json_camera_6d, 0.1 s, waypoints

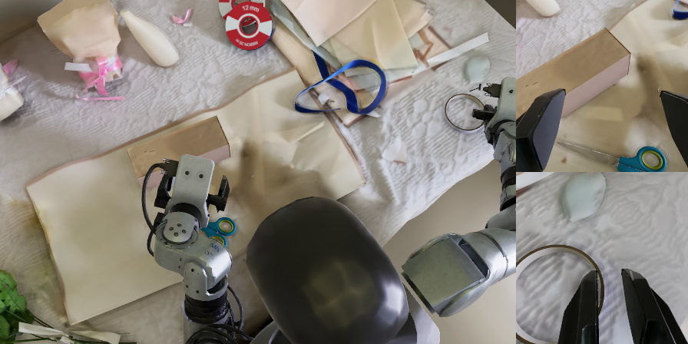R 444 -117 1042, 16 -47 87, 98 18 -9, 16. L -93 5 887, 12 -56 82, 97 24 2, 71. Camera 961, 0 -36 -93
{"right": {"position": [0.444, -0.117, 1.042], "rotation": [0.116, -0.866, -0.486, 0.980, 0.179, -0.086], "gripper": 0.016}, "left": {"position": [-0.093, 0.005, 0.887], "rotation": [0.213, -0.795, -0.568, 0.970, 0.243, 0.023], "gripper": 0.071}}

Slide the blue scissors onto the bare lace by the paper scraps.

{"right": {"position": [0.438, -0.129, 1.021], "rotation": [0.140, -0.856, -0.497, 0.978, 0.199, -0.068], "gripper": 0.017}, "left": {"position": [-0.093, 0.005, 0.888], "rotation": [0.215, -0.793, -0.571, 0.969, 0.245, 0.026], "gripper": 0.072}}
